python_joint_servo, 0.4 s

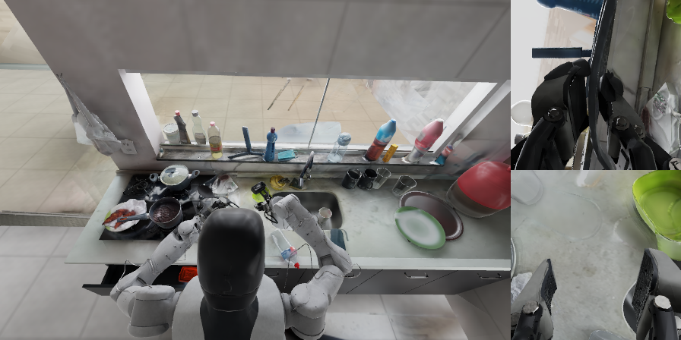R joints -26 -49 47 -109 -26 11 75, 507 -105 344, 54 46 -71, 64 -77 -1, 65. L joints 62 -49 -55 -108 124 -6 4, 514 71 348, 71 -70 4, -10 -16 -98, 6. Camera -114 -54 1291, 67 -2 -74, 0 -100 3
right.servo_j([-0.457, -0.849, 0.825, -1.901, -0.447, 0.198, 1.313])
right.gripper.move(0.065)
left.servo_j([1.081, -0.860, -0.955, -1.891, 2.166, -0.098, 0.072])
left.gripper.move(0.006)

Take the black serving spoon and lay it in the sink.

right.servo_j([-0.251, -1.029, 0.681, -1.850, -0.352, 0.166, 1.337])
right.gripper.move(0.055)
left.gripper.move(0.000)
